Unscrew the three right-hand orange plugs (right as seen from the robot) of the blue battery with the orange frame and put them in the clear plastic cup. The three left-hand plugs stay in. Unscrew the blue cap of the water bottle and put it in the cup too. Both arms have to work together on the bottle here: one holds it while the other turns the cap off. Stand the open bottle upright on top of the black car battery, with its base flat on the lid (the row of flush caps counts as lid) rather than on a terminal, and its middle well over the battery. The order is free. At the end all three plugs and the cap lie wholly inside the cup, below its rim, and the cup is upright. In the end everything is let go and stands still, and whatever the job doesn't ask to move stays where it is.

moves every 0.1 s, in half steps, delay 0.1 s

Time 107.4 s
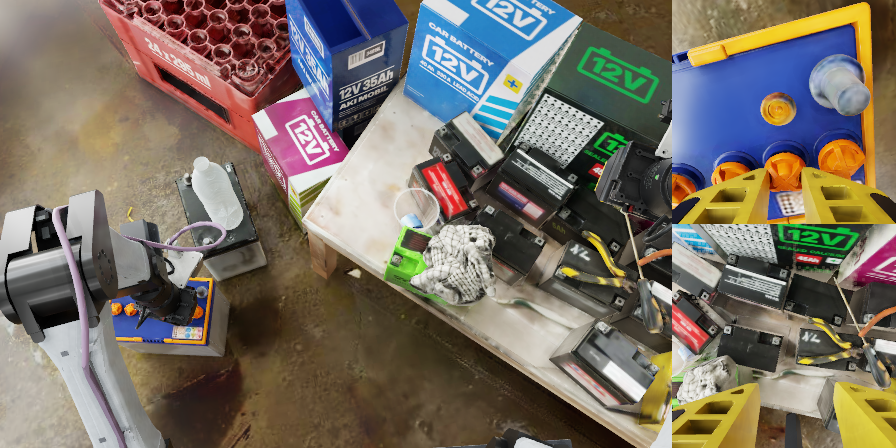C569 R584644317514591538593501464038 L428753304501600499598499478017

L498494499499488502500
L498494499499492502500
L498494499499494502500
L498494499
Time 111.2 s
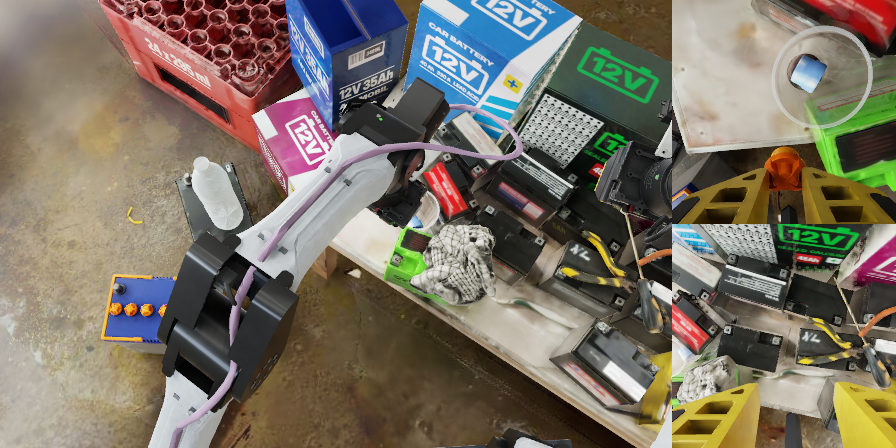C569 R584644317514591538593501463038 L522688330513598512579497438017

L534488523510498500500
L532488521510498500500
L534488521510500500500
L535488518510500500500
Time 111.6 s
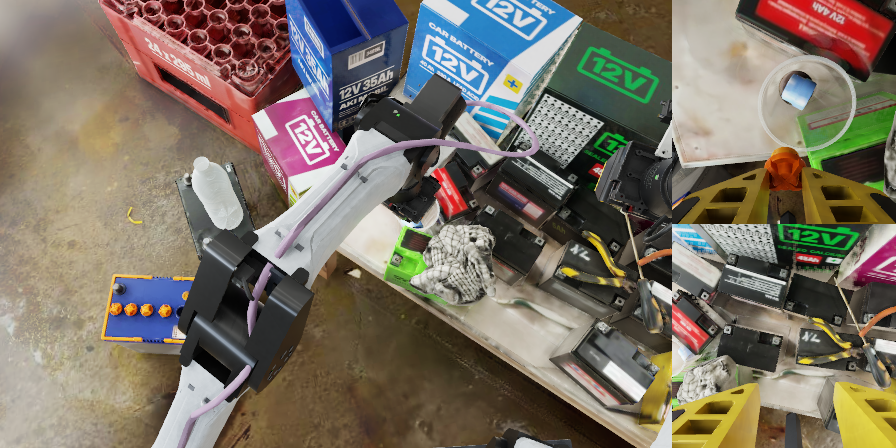C569 R584644317514591538593501463038 L525688331513598513578497438017

L531488517510500500500
L529488518510500500500
L526488516510500500500
L529488518510498500500
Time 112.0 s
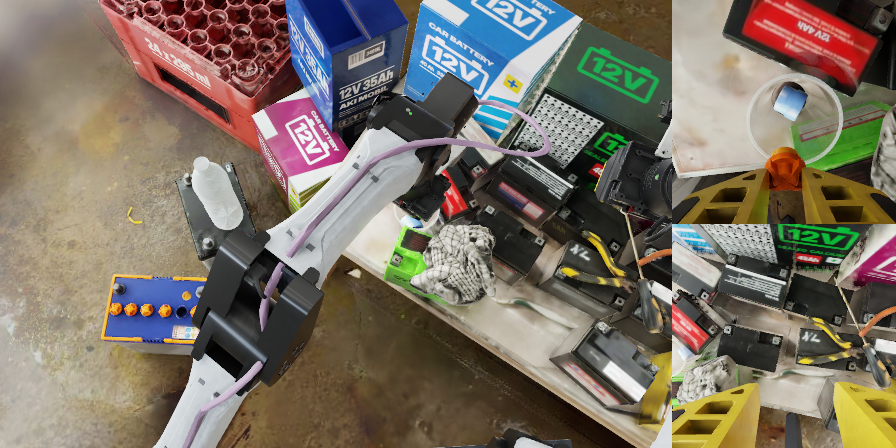C569 R584644317514591538593501463038 L528688332514598513577497437017

L522488515510498500500
L520488514510498500500
L513488511510498500500
L511488514510498500500
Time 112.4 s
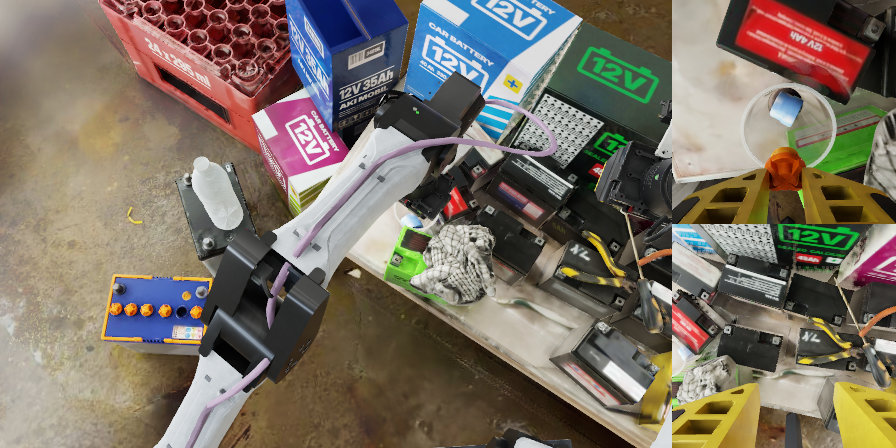C569 R584644317514591538593501463038 L530688332513598512577498436017

L513488513510498500500
L513488513510498500500
L513488513510498500500
L514488515510498500500
L514486515510498500500
L511488514510498498500
L509492510508498498500
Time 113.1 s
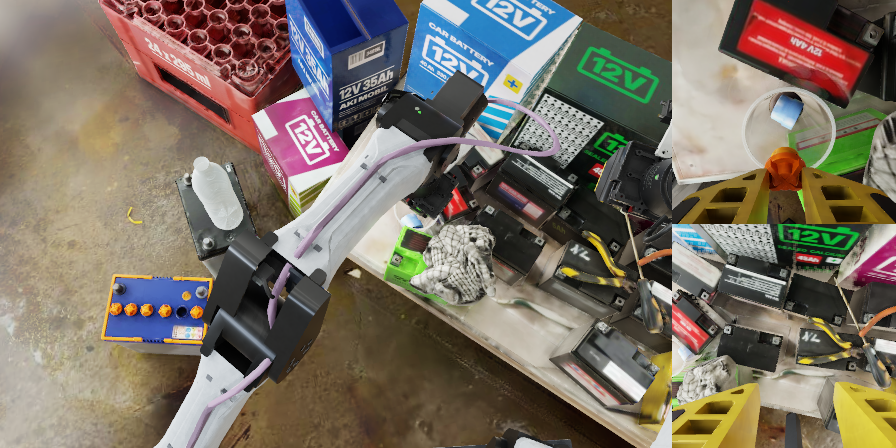C569 R584644317514591538593501463038 L530688333513598514577499436017

L508492508508498498500
L508492508508498498500
L508492508508498498500
L506492509508498498500
L506492509508498498500
L506492509506498499500
L508488508506498499500
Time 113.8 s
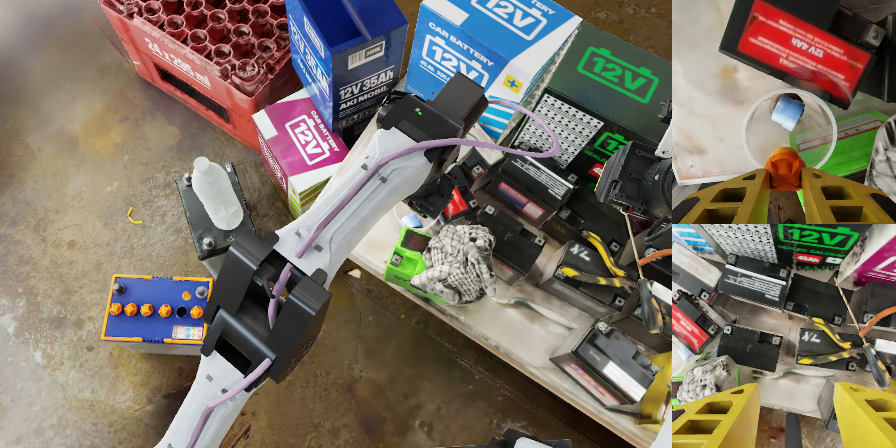C569 R584644317514591538593501463038 L530688333513598514577499436017

L508488508506498499500
L508488508506498499500
L508488508506498499500
L508488508506500499500
L508488508506500499500
L508488508506500499500
L508488508506500499500
L508508506506500499500
L507528504
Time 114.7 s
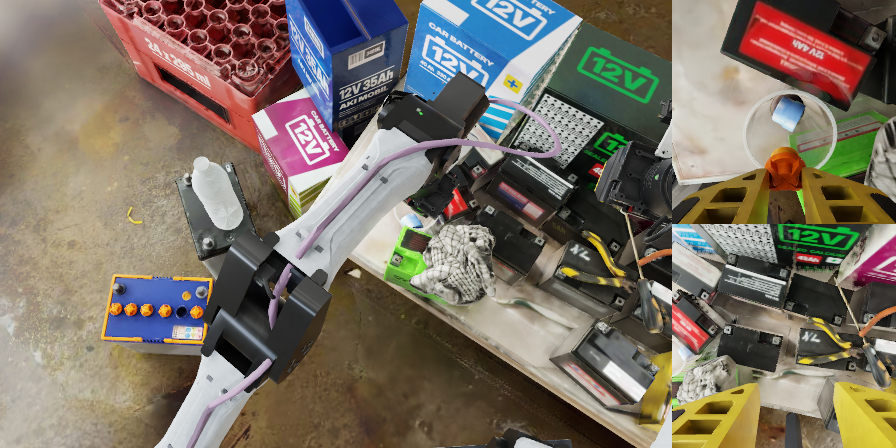C569 R584644317514591538593501463038 L531688333513598515577500437017

L505548503
L502552501
L505540505505498497500
L508532508505498497500
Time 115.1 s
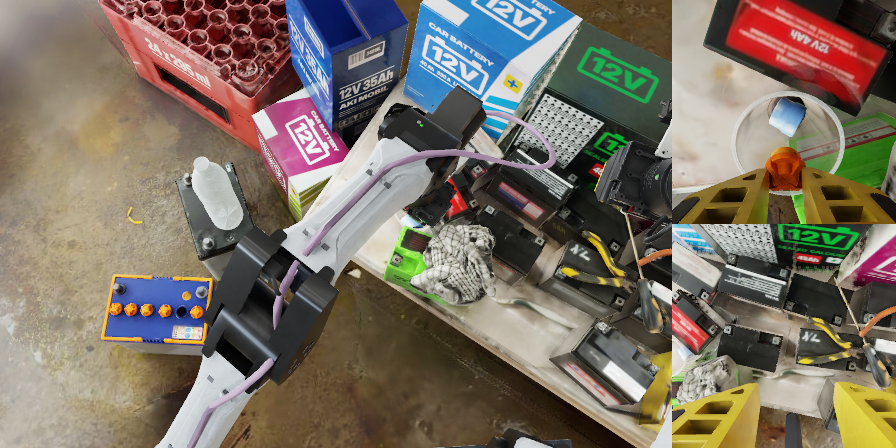C569 R584644317514591538593501463038 L530695332512598515577500436017

L506526509505498497500
L506520509505498497500
L503526503
L500526502
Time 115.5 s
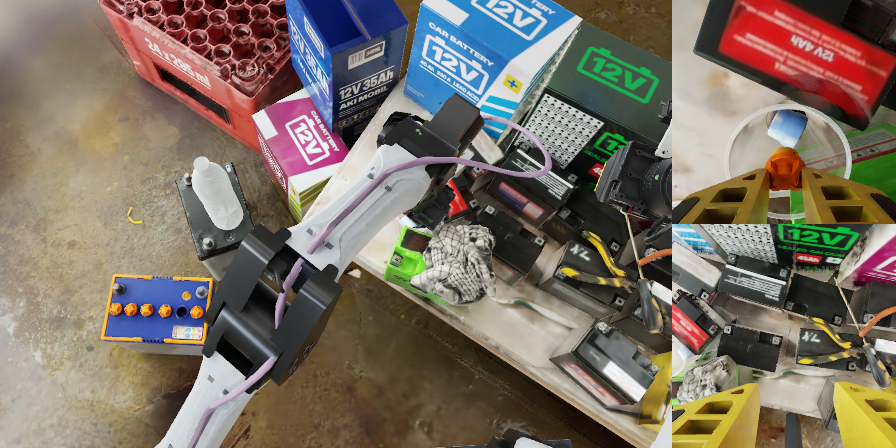C569 R584644317514591538593501463038 L531698333513598516578500437017

L500526502
L500528502
L500526500
L500522500
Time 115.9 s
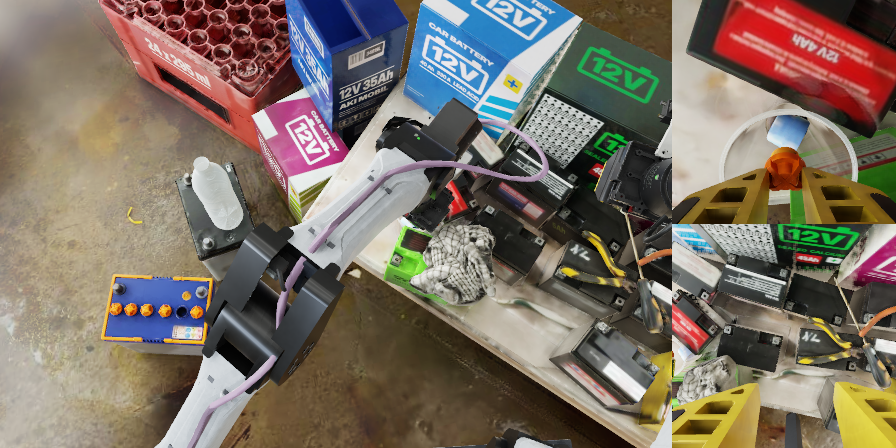C569 R584644317514591538593501463038 L531700333514598517578500437017

L500518500
L500518498
L498518499
L498518499
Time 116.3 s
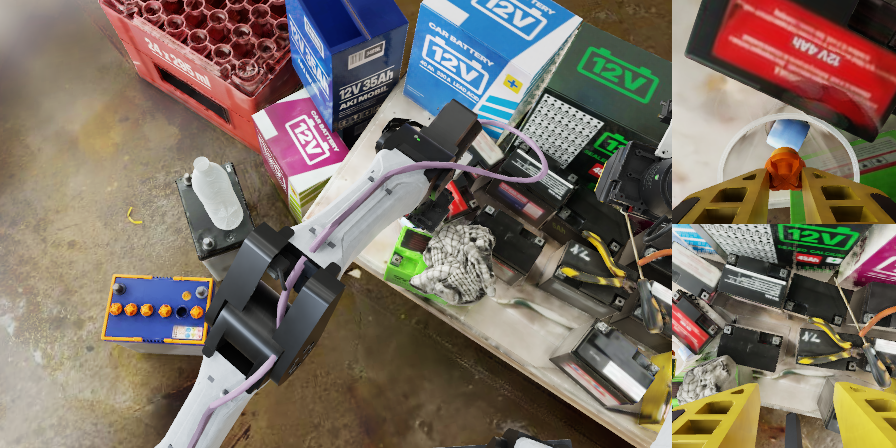C569 R584644317514591538593501463038 L532700334514597518578500437017

L497518497
L497518497
L497518497
L497518497
L497516497
L497518497
L498514499
L498512500
L498510500
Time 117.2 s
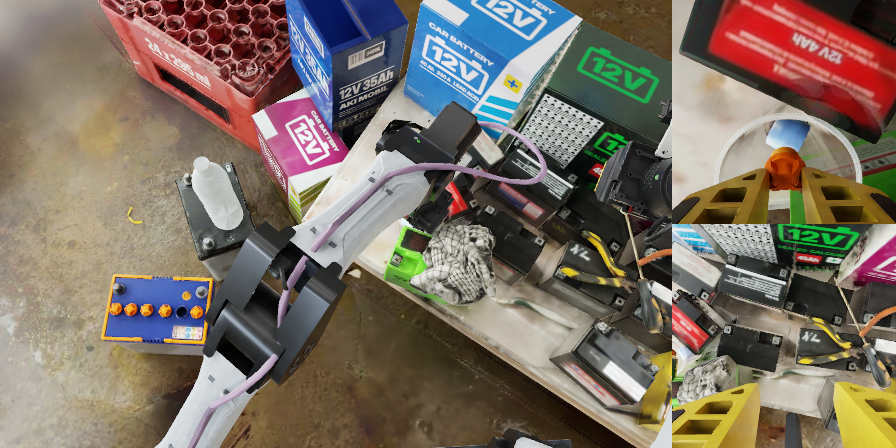C569 R584644317514591538593501463038 L531701333514598517578500437017

L498508500
L498508500
L498508500
L498508500
L498508500
L498508499
L498508499
L498504499
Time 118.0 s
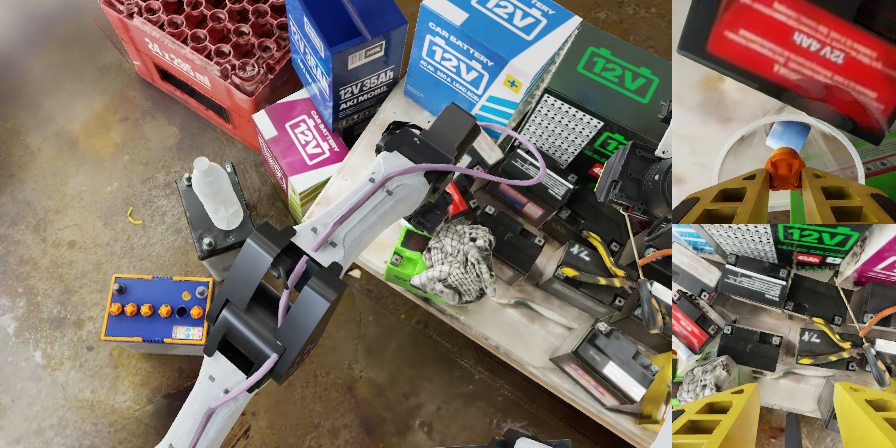C569 R584644317514591538593501463038 L531702333513598517578501437017

L500502500
hold
hold
L500502500500500500514
L500502500500500500506
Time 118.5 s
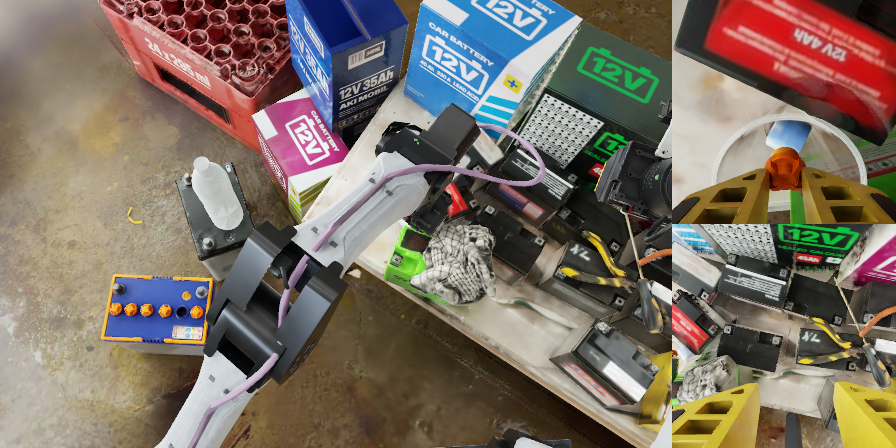C569 R584644317514592538593501463038 L531702333513598517578501437020

hold
L495502497
L495502497
L497502497
